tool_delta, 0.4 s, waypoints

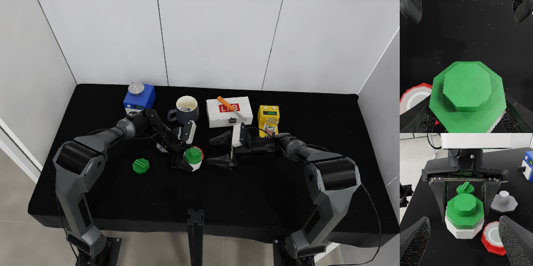R 40 817 513, -95 30 10, 13 10 99, 72. L -29 876 515, 61 77 -17, -14 -11 -98, 62. Camera 961, 0 81 58, 100 0 0

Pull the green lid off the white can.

R500500557499499502471 L500500500500500500489
